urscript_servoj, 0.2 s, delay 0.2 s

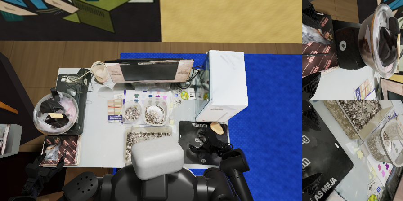R joints 43 -35 -14 -133 -6 35 45, 263 -240 63, 38 53 -75, 76 -65 -8, 92. L joints -80 131 -143 -102 60 -31 -19, 156 555 129, 79 -11 -60, -14 -99 0, 92. Camera 56 12 1381, 32 0 -95, 1 -100 0
servoj([0.7482, -0.6144, -0.2408, -2.3216, -0.1036, 0.6167, 0.7938]) # right
rq_move(2) # right
servoj([-1.3921, 2.2936, -2.5011, -1.7850, 1.0558, -0.5489, -0.3276]) # left
rq_move(0) # left

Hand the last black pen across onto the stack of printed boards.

servoj([0.9786, -0.5946, -0.4495, -2.2839, -0.1281, 0.5096, 0.7323]) # right
rq_move(0) # right
